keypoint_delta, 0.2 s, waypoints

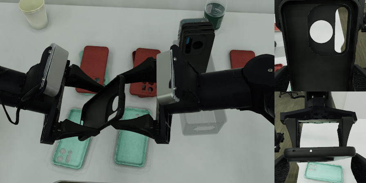R -25 418 224, -93 37 8, 7 -5 100, 79. L -76 458 229, 85 52 -1, -4 5 -100, 78. Camera 691, 0 86 50, 100 0 0

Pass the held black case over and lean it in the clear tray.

R500500500501500511499500489 L500500500500500510500501490
